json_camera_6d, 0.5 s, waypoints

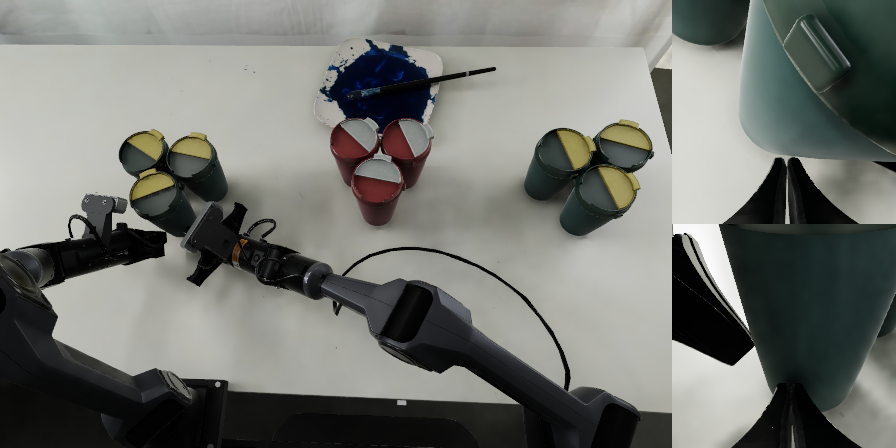R -268 17 897, -80 -24 55, 46 -83 31, 0. L -328 25 891, 49 -17 86, 87 10 -48, 0. Camera 843, -8 -38 -92
{"right": {"position": [-0.268, 0.017, 0.897], "rotation": [-0.380, -0.497, -0.780, 0.460, -0.833, 0.308], "gripper": 0.000}, "left": {"position": [-0.328, 0.025, 0.891], "rotation": [0.003, -0.981, -0.192, 0.873, 0.096, -0.477], "gripper": 0.000}}

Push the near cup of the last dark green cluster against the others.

{"right": {"position": [-0.267, 0.017, 0.897], "rotation": [-0.380, -0.498, -0.780, 0.460, -0.833, 0.308], "gripper": 0.000}, "left": {"position": [-0.333, 0.020, 0.890], "rotation": [-0.006, -0.980, -0.197, 0.880, 0.088, -0.466], "gripper": 0.000}}
